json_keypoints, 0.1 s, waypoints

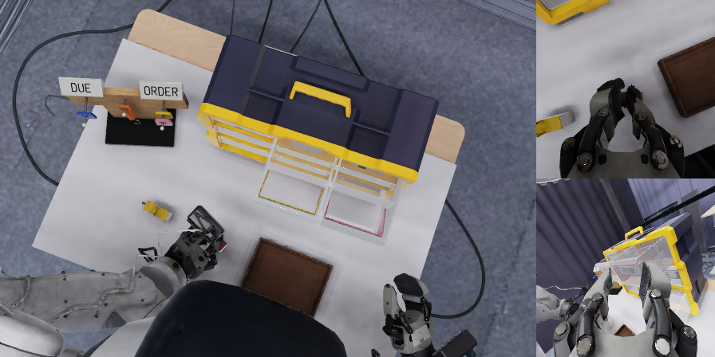R 271 -214 300, 73 60 34, 68 -58 -45, 37. L 242 123 72, 65 -27 -71, -39 -92 0, 3. Camera 204 -8 1376, 14 5 -99, 36 -93 0
{"right": {"points": [183.7, -285.8, 258.5, 251.3, -197.8, 312.3, 290.2, -230.6, 286.8]}, "left": {"points": [164.1, 155.5, 156.9, 237.9, 112.5, 71.8, 246.7, 133.4, 71.9]}}

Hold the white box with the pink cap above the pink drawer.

{"right": {"points": [170.7, -291.0, 283.4, 238.6, -198.1, 327.7, 277.7, -235.3, 309.4]}, "left": {"points": [163.4, 149.2, 203.0, 237.5, 107.5, 117.8, 245.2, 126.0, 117.8]}}
